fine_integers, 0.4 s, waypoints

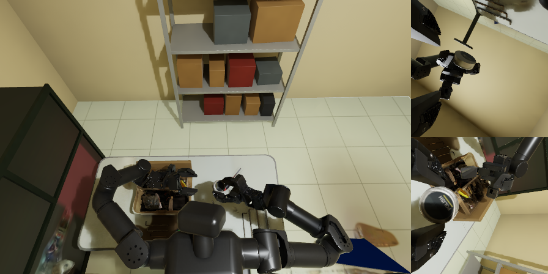R 341 -64 290, 49 71 -50, 80 -60 -7, 68. L 344 30 318, -14 -99 8, 49 0 87, 82. Camera -112 -24 1392, 57 2 -82, 0 -100 -2
34137,-6365,29020,-21323,-10040,-11765,6786,34440,2956,31804,14859,2767,-5232,8240

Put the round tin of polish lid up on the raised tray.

34902,-7399,28717,-21948,-11113,-10919,5680,34544,3032,31872,14785,2807,-5212,8240
